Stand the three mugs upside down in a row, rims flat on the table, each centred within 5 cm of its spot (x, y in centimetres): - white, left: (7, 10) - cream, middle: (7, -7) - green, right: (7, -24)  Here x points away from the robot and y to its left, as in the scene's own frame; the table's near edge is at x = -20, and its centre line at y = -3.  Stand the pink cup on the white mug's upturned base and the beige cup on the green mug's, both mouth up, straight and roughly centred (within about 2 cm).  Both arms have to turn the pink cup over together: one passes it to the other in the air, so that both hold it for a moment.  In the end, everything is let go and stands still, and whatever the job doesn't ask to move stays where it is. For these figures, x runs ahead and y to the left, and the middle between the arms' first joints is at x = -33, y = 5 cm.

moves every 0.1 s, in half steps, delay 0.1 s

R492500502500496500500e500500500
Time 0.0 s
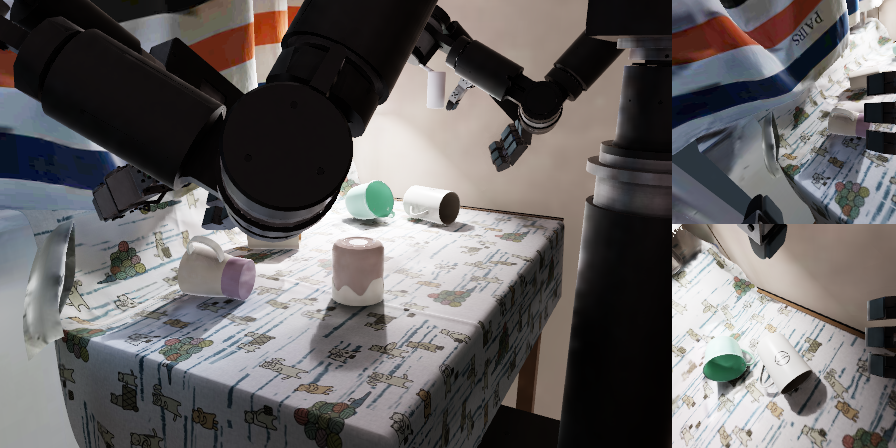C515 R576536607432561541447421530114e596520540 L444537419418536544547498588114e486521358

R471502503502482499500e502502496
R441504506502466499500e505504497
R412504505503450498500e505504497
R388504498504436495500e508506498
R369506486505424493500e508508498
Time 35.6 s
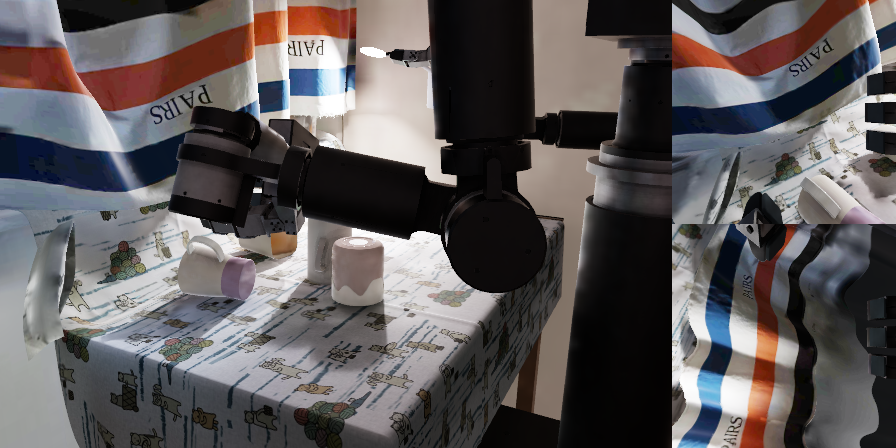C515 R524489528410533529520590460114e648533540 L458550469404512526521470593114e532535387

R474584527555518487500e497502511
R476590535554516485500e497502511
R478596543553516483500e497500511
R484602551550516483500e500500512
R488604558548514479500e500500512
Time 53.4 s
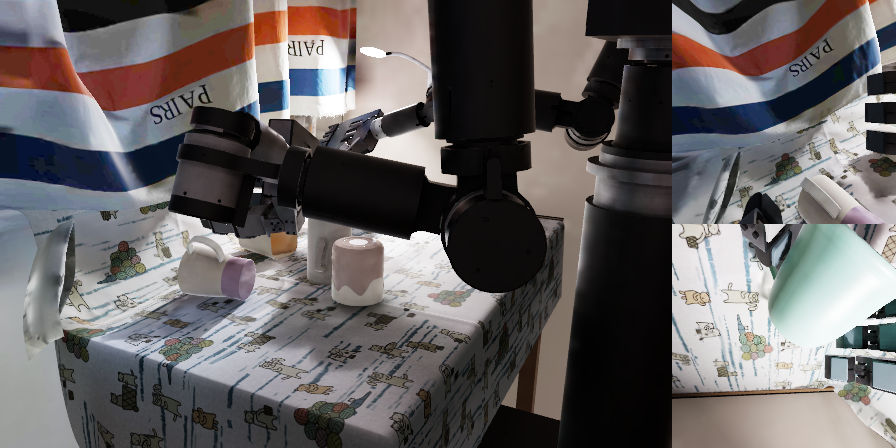C515 R516572585555581521526507404058e615527530 L458550469404512526521470593114e532535387

R513508479494504490500e489498502
R507502489497502495500e496498500
R504502495e498500501
hold
hold
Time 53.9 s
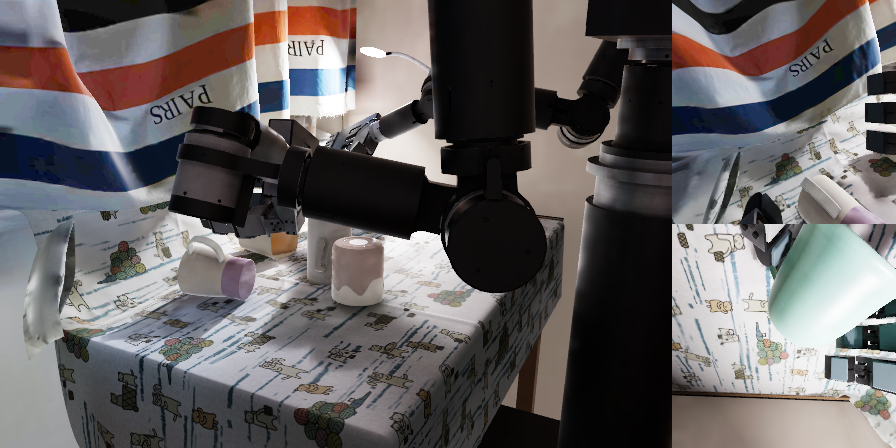C515 R519574581561577516524501403058e613526530 L458550469404512526521470593114e532535387

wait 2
R500512500
R500524500
R499528503
R500528504
R502528503e503510521
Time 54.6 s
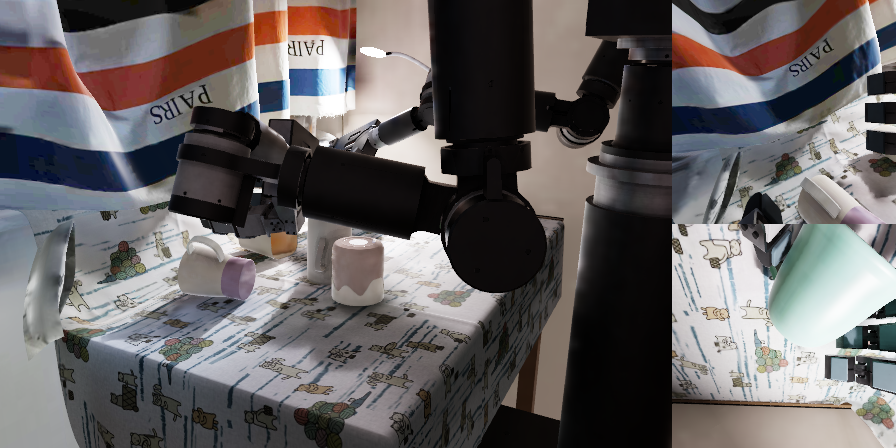C515 R518579580560578515524500403058e613526531 L458550469404512526521470593114e532535387

R501518502e503508521
R500512504
R501512502
R500506500500500500530
R500502500500500500530
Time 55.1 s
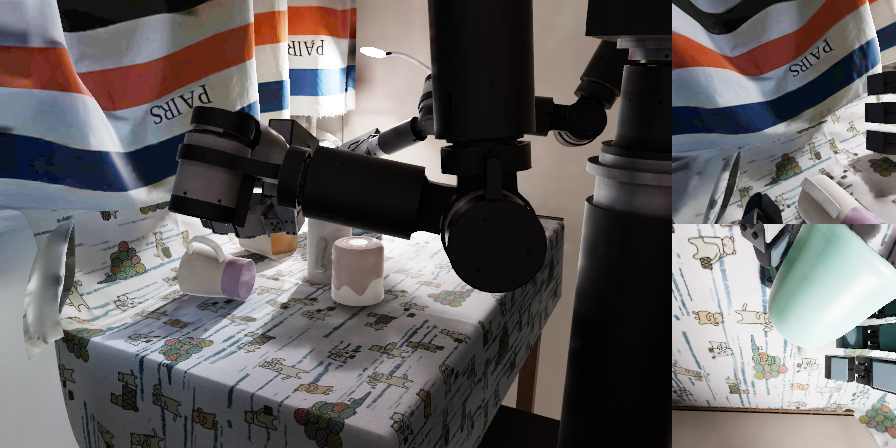C515 R518583581561578515524500403068e614528534 L458550469404512526521470593114e532535387

R500500500500500500508
hold
hold
hold
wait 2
R504498491500500500531
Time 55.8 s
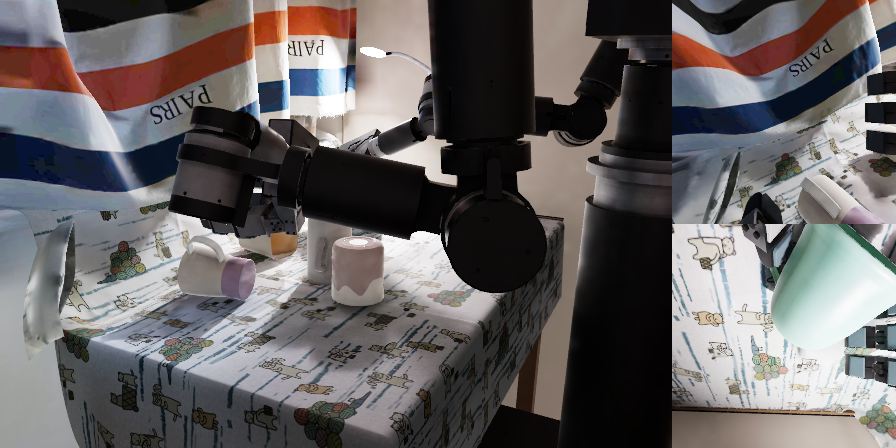C515 R518583581561578515524500403085e614528534 L458550469404512526521470593114e532535387

R511496480500500500531
R511496482500500500510
R504500491
hold
R497464502
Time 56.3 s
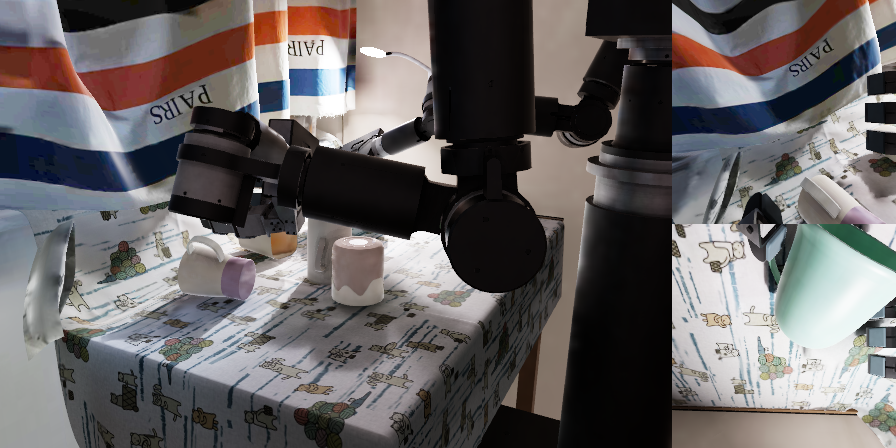C515 R520582579561578516524501403114e615528532 L458550469404512526521470593114e532535387

R490426503
R487418501e481496507
R487418501e477496511
R491452501
R497486499
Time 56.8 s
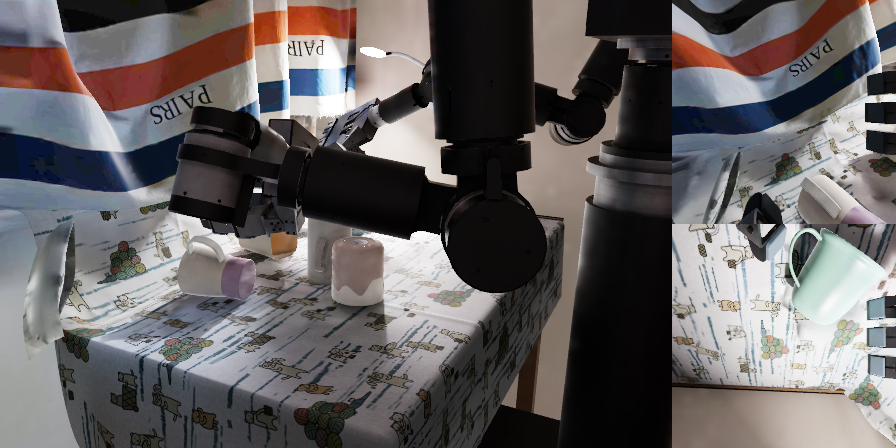C515 R517565579560578516525501403114e612526532 L458550469404512526521470593114e532535387

hold
hold
hold
hold
hold
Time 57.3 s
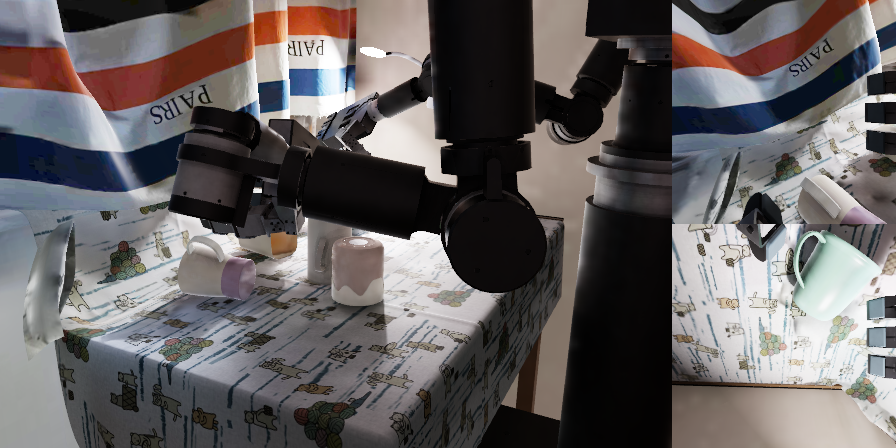C515 R517564579560578516524501403114e611526532 L458550469404512526521470593114e532535387

R501502502e501500502
R503504505502502503500e506504503
R508504509501506506500e514506504
R515506517503510510500e519510505
R516506519504510514500e526512508
R518506522506510515500e532514511
R519504524506510518500e535514512
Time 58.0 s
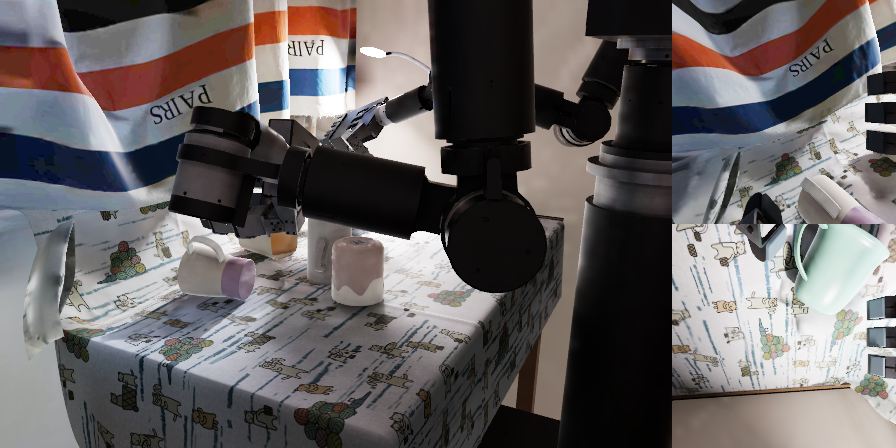C515 R520566582554583513517504402114e616528534 L458550469404512526521470593114e532535387

R520502526507510519500e543516514
R519500524507508524500e546516515
R518496519508506525500e551514516
R518492515506502526500e554514517
R514486513507500528500e556512516
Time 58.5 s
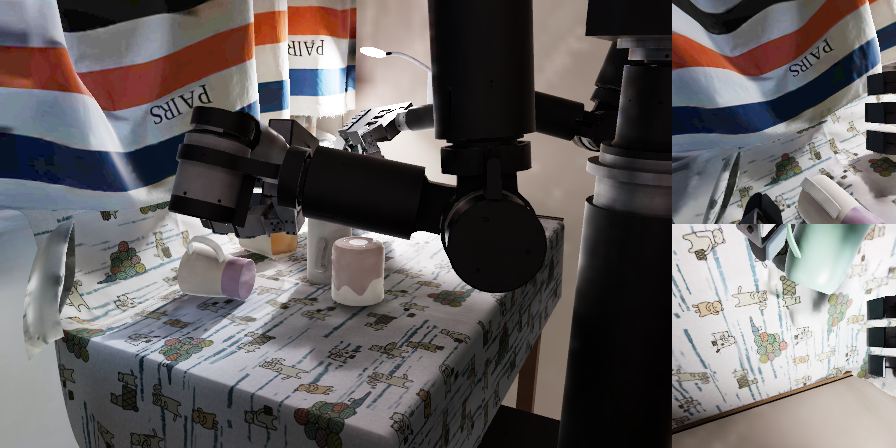C515 R524566587535593513507511401114e628532537 L458550469404512526521470593114e532535387

R512484505507498528500e554508517
R511482498504494528500e555508519
R509480492503490526500e555504519
R509476483503488526500e555502519
R508476477502486524500e551500516
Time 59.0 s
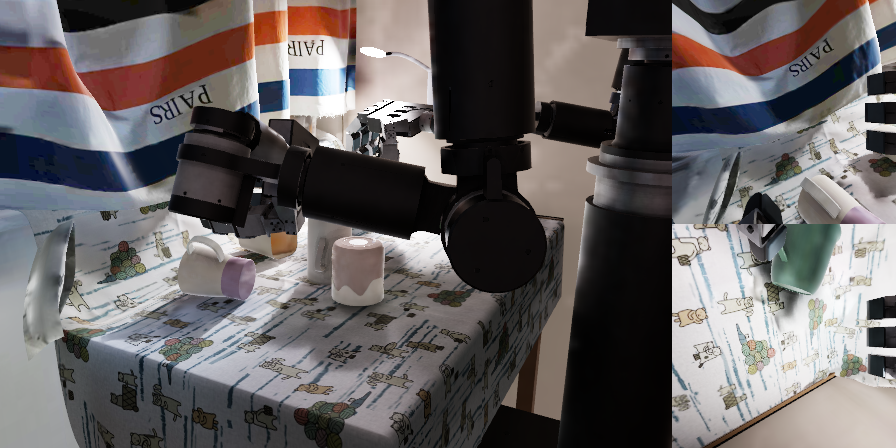C515 R526561586507598517508516402114e642534542 L458550469404512526521470593114e532535387

R507478473501484522500e549498517
R508480470499484519500e544498516
R508482470498486517500e539496515
R507484473497488515500e532496511
R507488475499488510500e527496510
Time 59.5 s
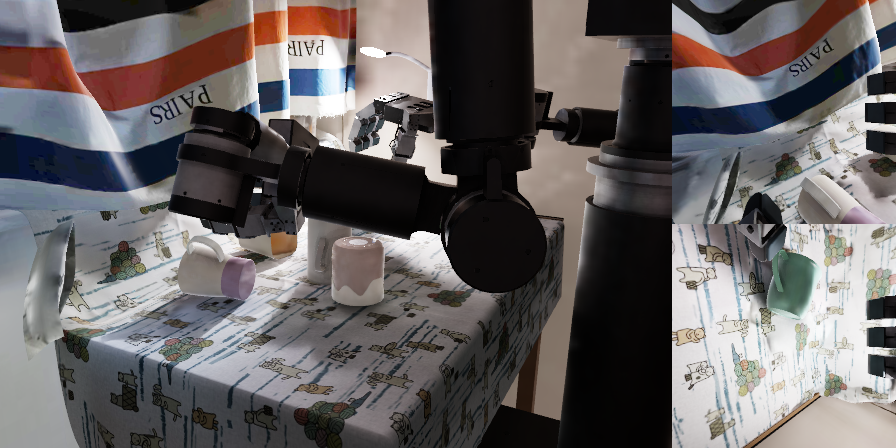C515 R527555578485598515518517403114e653534546 L458550469404512526521470593114e532535387

R505490481500492507500e520498507
R503494489500496504500e512498505
R502498496e505500501
hold
hold
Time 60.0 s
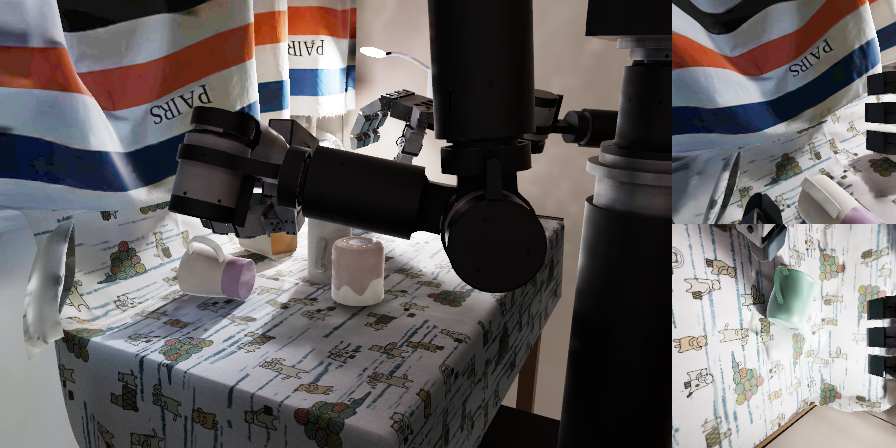C515 R528553575480597514522518404114e657534547 L458550469404512526521470593114e532535387

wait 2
R495510503
R492522507
R491526508
R490524506
R491524508
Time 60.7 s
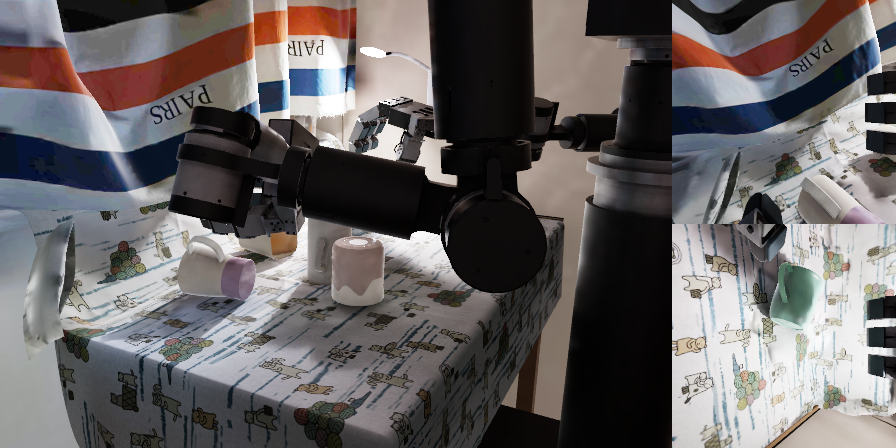C515 R527558576480597513522518404114e655534549 L458550469404512526521470593114e532535387

R491524508
R489526509
R490524506
R490522506
R491524508
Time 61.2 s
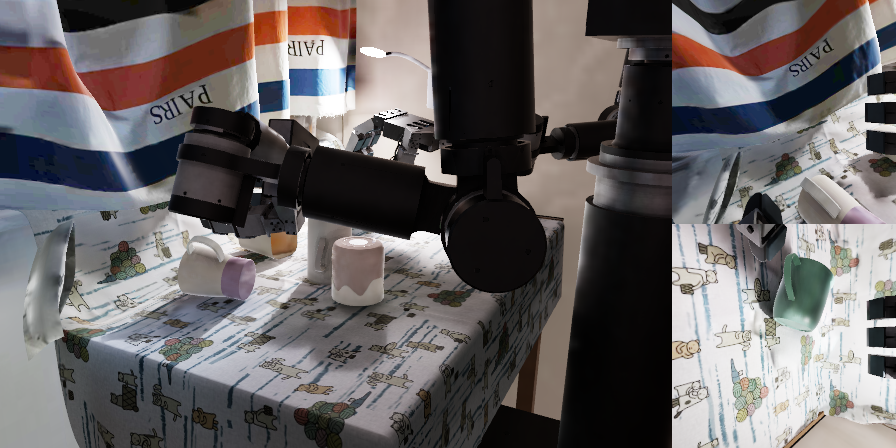C515 R524564578480597513522517404114e652535551 L458550469404512526521470593114e532535387

R491524508
R491524508
R490524506
R491524508
R489524509
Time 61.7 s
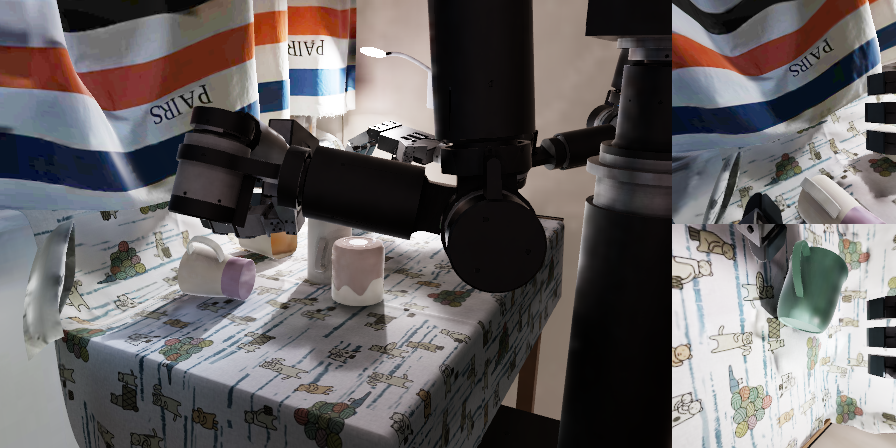C515 R522571579480597513522517404114e647536553 L458550469404512526521470593114e532535387

R491522508
R490522506
R490524506
R488524507
R488524507
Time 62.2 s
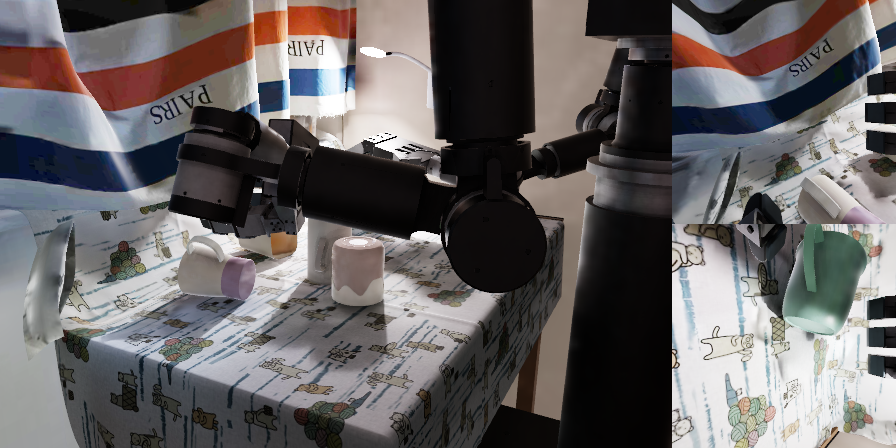C515 R519578581480597513522518404114e643536555 L458550469404512526521470593114e532535387

R491524508
R491524508
R490524506
R490522506
R487510514501500497467
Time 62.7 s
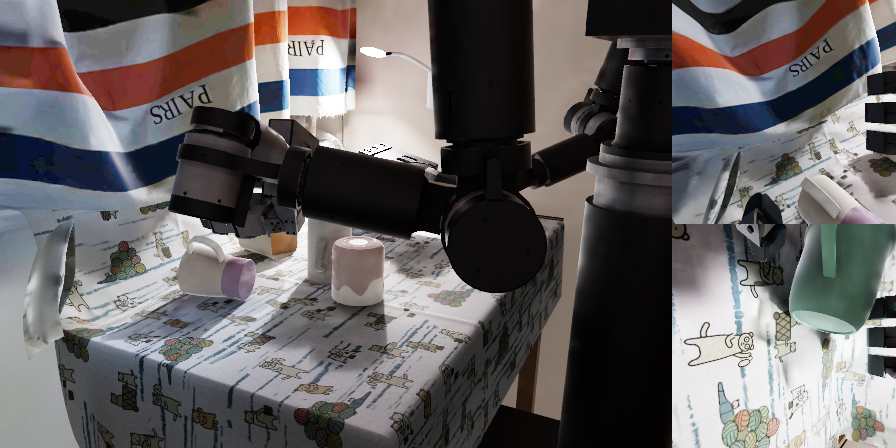C515 R517585584480597514522518404114e637536556 L458550469404512526521470593114e532535387

R484496521501500497467
R491496517500502500506
R496498509501502502475
R499498503500500500477
hold
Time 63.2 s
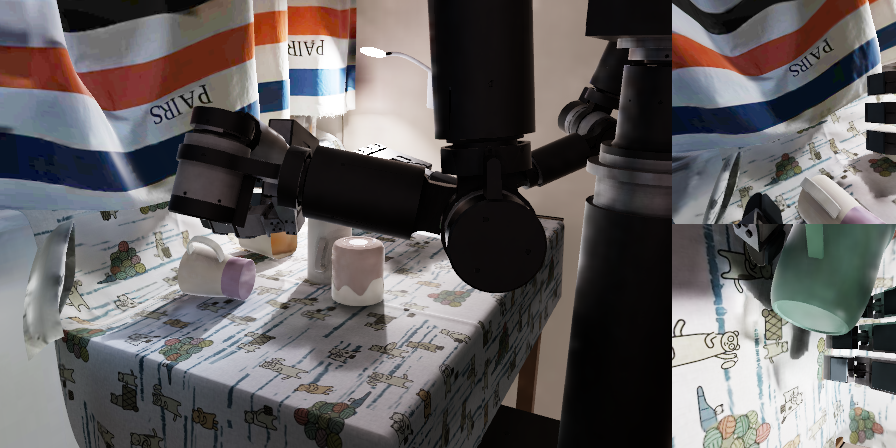C515 R515585586481597514522518404059e635536557 L458550469404512526521470593114e532535387

hold
hold
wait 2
R499456498
R500414500
R500398500
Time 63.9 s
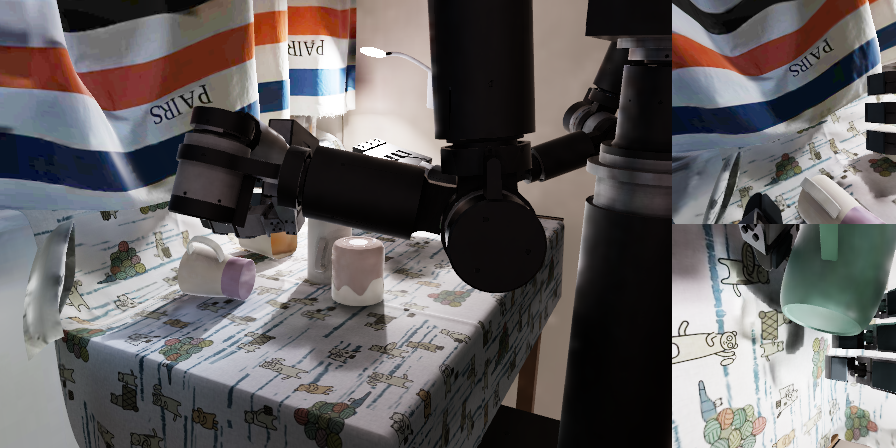C515 R514578586482597514522518404058e637536556 L458550469404512526521470593114e532535387

R502400499
R501444497
R500486496
hold
hold
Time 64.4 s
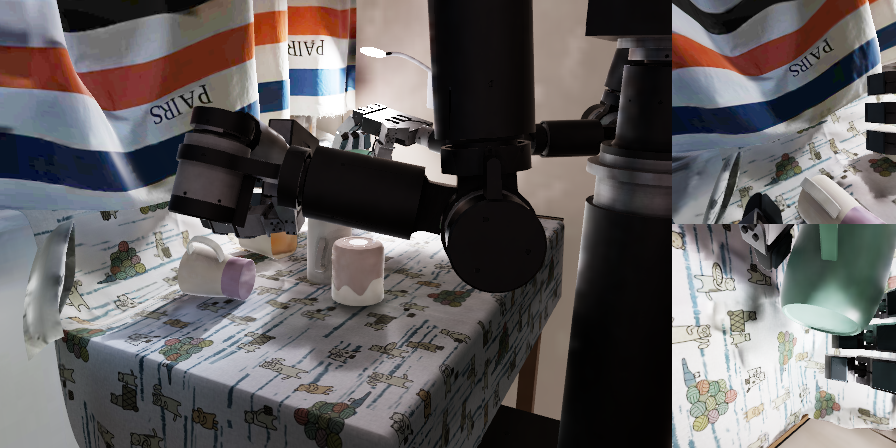C515 R514562587481597515522519404058e643536554 L458550469404512526521470593114e532535387

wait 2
R501502497503498498500e503500501
R507504492513494490500e510500494
R515508482527486479500e522498482
R524510474539480472500e532496475
R535512473552478465500e539494468
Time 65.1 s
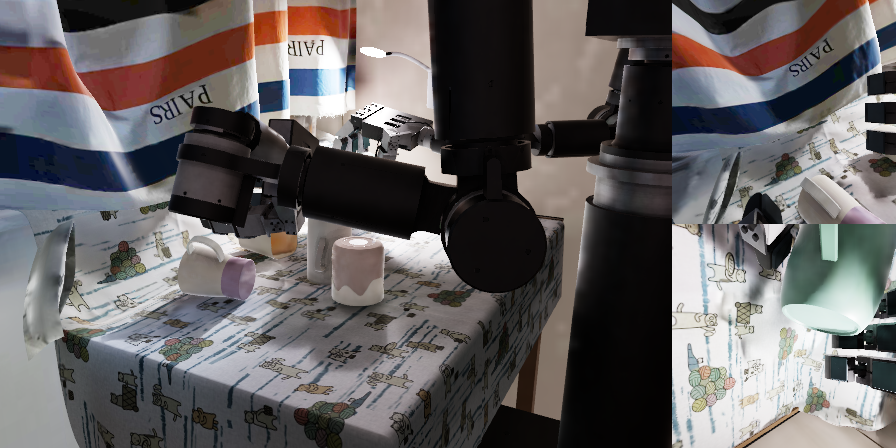C515 R517564584490596528531530410058e646535552 L458550469404512526521470593114e532535387

R542514473561476458500e543490463
R549514476566474455500e547488461
R552514482568472454500e550484462
R557516487571470452500e551480461
R558516489570470453500e550478462
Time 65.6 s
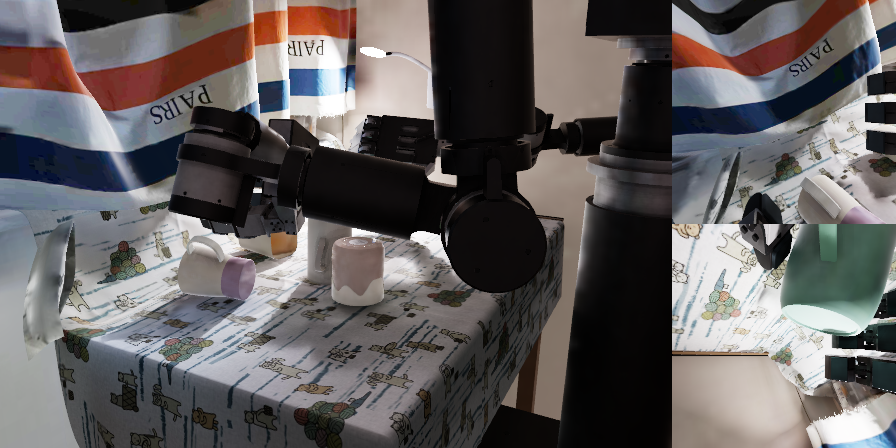C515 R529567579511561578567554449058e658532543 L458550469404512526521470593114e532535387

R559514494568470454500e546478464
R554514494559472459500e540478470
R548516495547476466500e533480474
R535516493531482473500e523484480
R521508497520490483500e512492489
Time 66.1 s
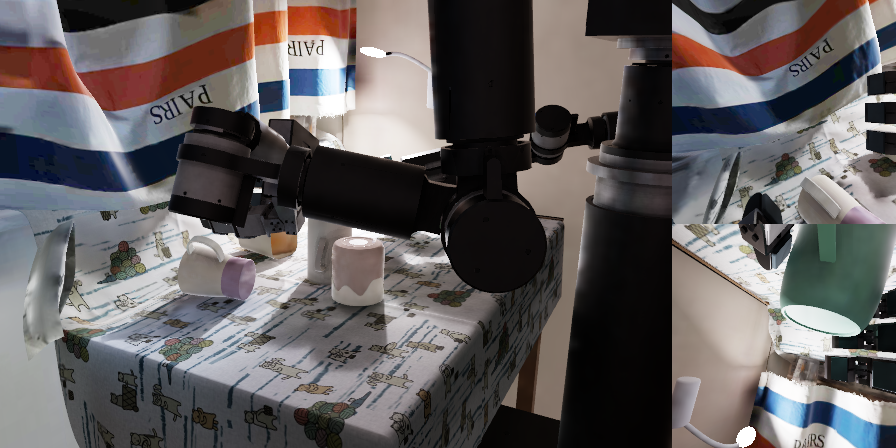C515 R542570577501509600592539496058e668527535 L458550469404512526521470593114e532535387

R509502499509496495500e505496497
hold
hold
hold
hold
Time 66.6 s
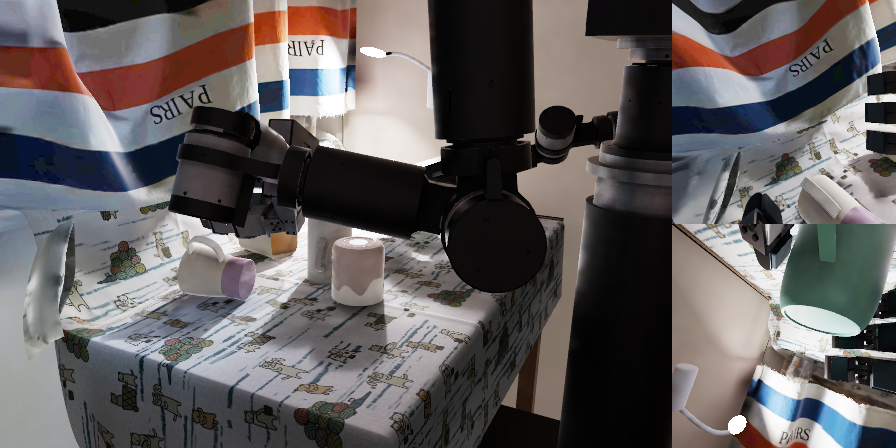C515 R544571577498503600594534501058e670526534 L458550469404512526521470593114e532535387

R500512500
R500524500
R500528500
R501528497
R501526497
R500518500
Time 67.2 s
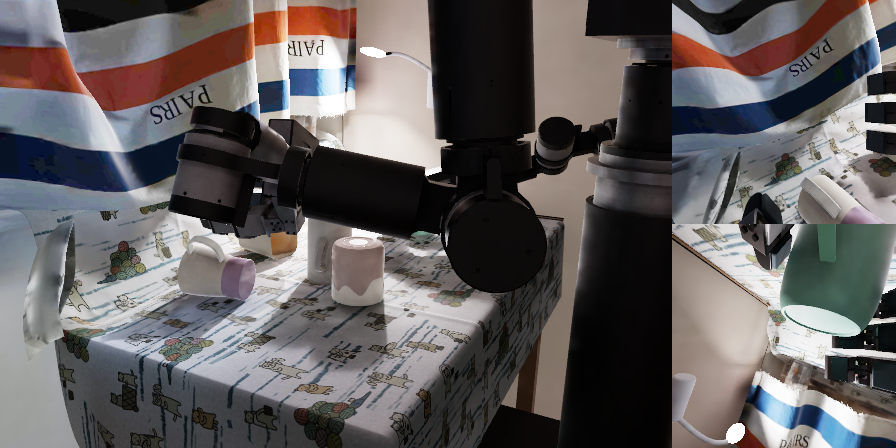C515 R545577576498503600594534501058e669527537 L458550469404512526521470593114e532535387

R500512500
R500512500
R500506500500500500530
R500502500500500500530
R500502500500500500509
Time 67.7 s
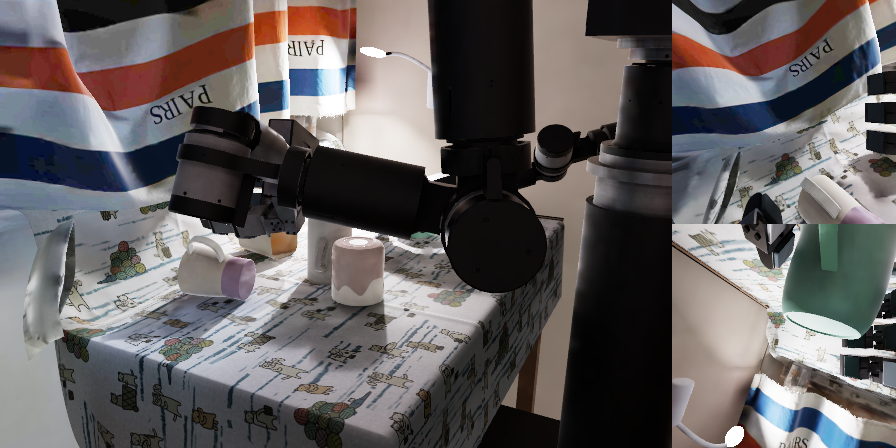C515 R545580577498502600594535501082e669528539 L458550469404512526521470593114e532535387

hold
hold
hold
hold
R512500500500500500530
R523500500500500500530
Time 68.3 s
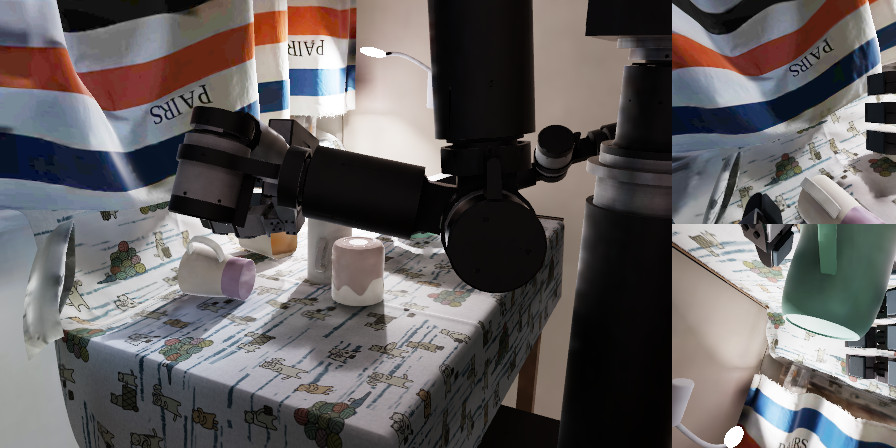C515 R545580577498502600594535501096e669528539 L458550469404512526521470593114e532535387

R523502500500500500509
R510502501
hold
R500468477
R500434456
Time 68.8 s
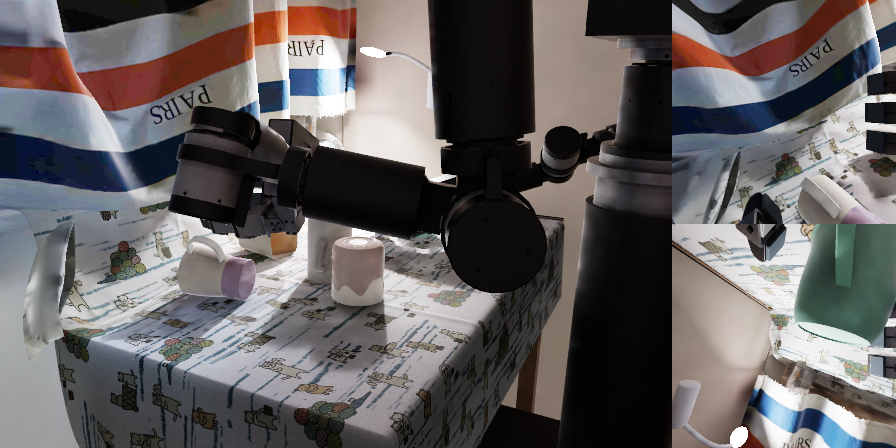C515 R548579576498502600594535501114e672527539 L458550469404512526521470593114e532535387

R501426451
R502428448
R472430461491490505500
R445432469484480509500
R435432475485476511500
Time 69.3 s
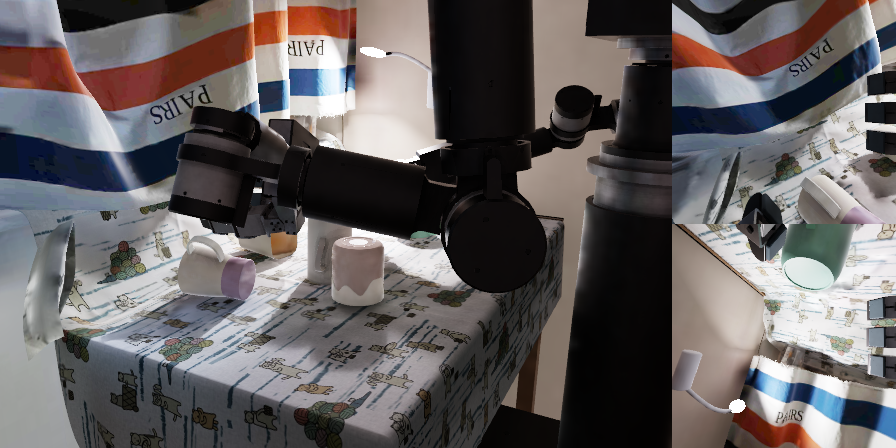C515 R544560564492507599593537504114e672522524 L458550469404512526521470593114e532535387

R432430475486474513500
R432432475486474513500
R433430476485476511500e445532548
R433428476484476512500e438530548
R432428475485476514500
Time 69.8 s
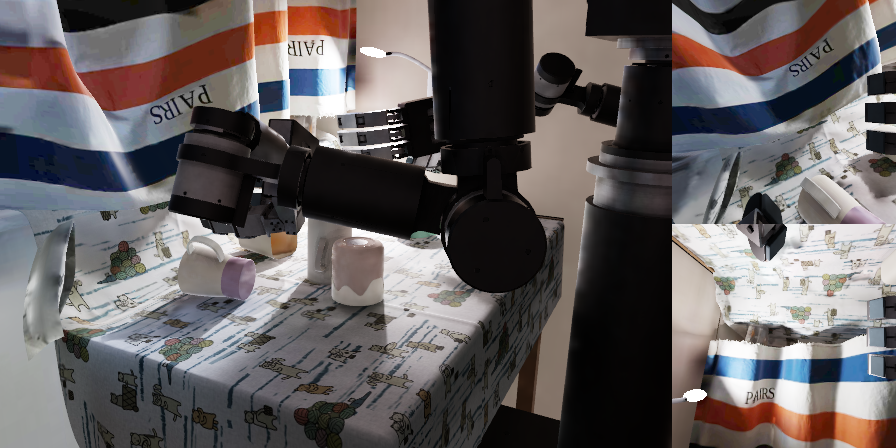C515 R526542557469519593586548519114e661530538 L458550469404512526521470593114e532535387

R431430477486476513500
R431428477486476513500
R434430478485476514500
R433430476484476512500
R462458487491486508500
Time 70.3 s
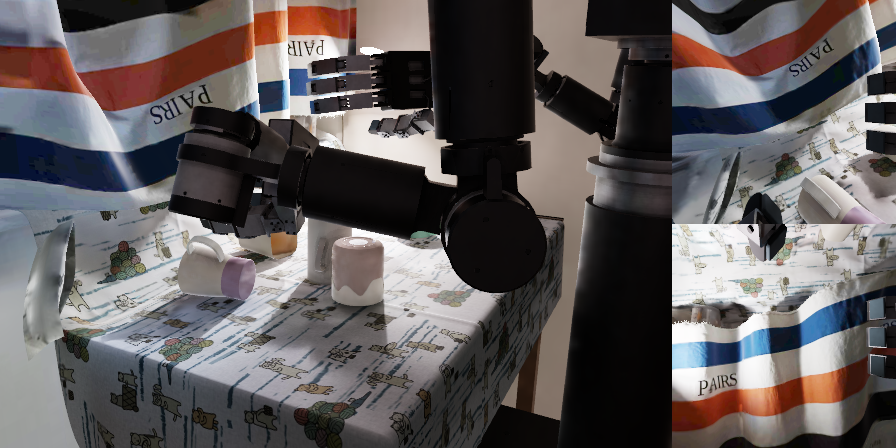C515 R508523550447526580574561529114e643535552 L458550469404512526521470593114e532535387

R489486497
hold
hold
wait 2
R494506497501498497500e492500502
R478524485500494493500e475500505
